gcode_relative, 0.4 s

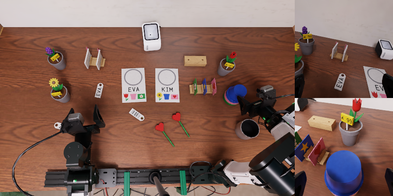R 316 -407 131, 85 29 -44, 32 -95 -1, 92. L 244 260 192, 99 6 -10, 7 -98 17, 92. Camera 32 51 926, 33 -3 -94, -2 -100 3

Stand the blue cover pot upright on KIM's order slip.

T1 G91 G1 X3.0 Y0.6 Z-8.3 A0.2 B0.1 C-0.2 S91.8
